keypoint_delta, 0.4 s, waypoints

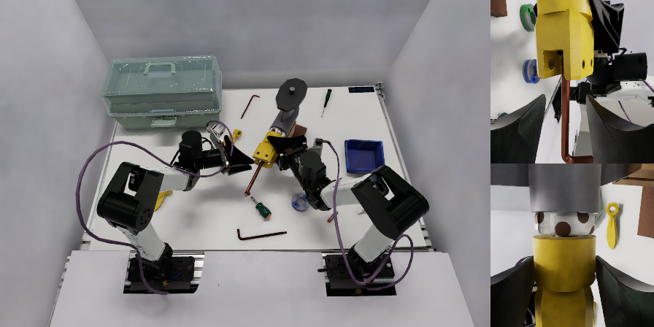R 73 796 534, -36 12 92, 16 98 -6, 62. L -7 792 459, 95 16 26, 20 -97 -13, 45. Camera 946, -2 87 50, 100 2 0

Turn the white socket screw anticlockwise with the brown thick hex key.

R491475503495557501529534484 L478499510501491497502501494
